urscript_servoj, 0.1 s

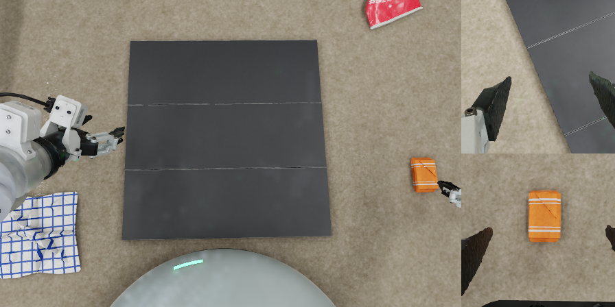R joints -75 82 78 89 -38 -37 -62, 286 -537 118, 44 -3 -90, -8 -100 0, 101. L joints 25 -36 50 -94 -72 23 -20, 472 193 140, 50 -24 -83, -45 -89 0, 73. Camera 287 -38 732, 17 -3 -99, -9 -100 2
servoj([-1.3079, 1.4361, 1.3670, 1.5612, -0.6591, -0.6504, -1.0891]) # right
rq_move(1) # right
servoj([0.4432, -0.6205, 0.8804, -1.6478, -1.2539, 0.3975, -0.3455]) # left
rq_move(72) # left

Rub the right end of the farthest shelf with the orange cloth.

halt
